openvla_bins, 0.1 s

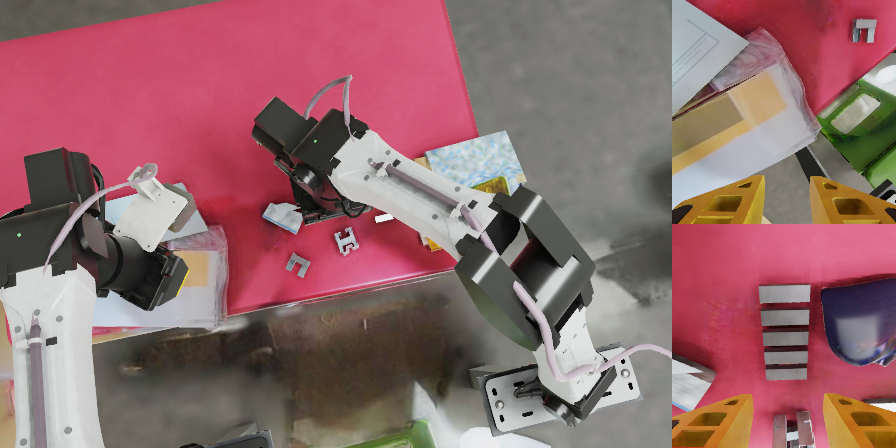R -2 -28 945, 2 20 98, 97 -23 3, 36. L -207 54 809, 25 13 96, 87 40 -28, 22. Camera 959, 0 -19 -98

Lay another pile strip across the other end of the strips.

129 128 129 128 128 128 97 128 128 128 128 128 128 60
